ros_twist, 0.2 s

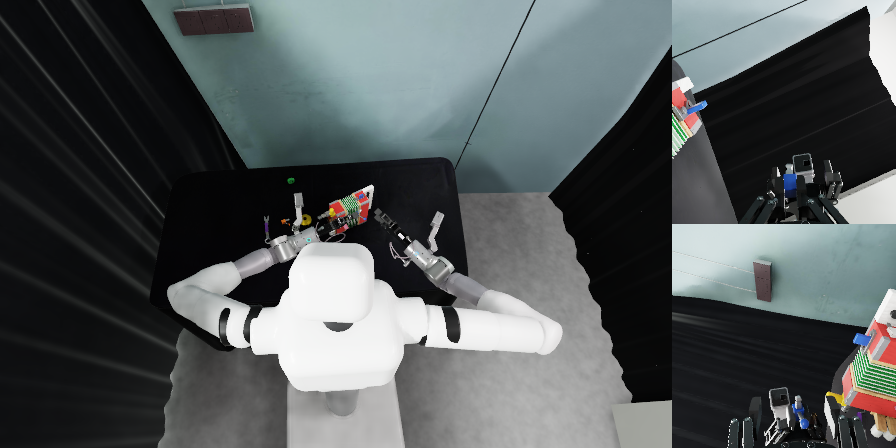R 405 -137 248, 70 70 14, 28 -9 -96, 60. L 412 -58 236, 41 -90 13, -37 -3 93, 12. Camera -193 4 1278, 48 0 -88, 0 -100 0

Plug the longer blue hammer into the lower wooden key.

right_twist: {linear: {x: 0.021, y: 0.016, z: 0.000}, angular: {x: -0.42, y: -0.22, z: 0.42}}
right_gripper: {position: 0.072}
left_twist: {linear: {x: -0.023, y: 0.115, z: -0.056}, angular: {x: 0.40, y: -0.41, z: -0.01}}
left_gripper: {position: 0.000}
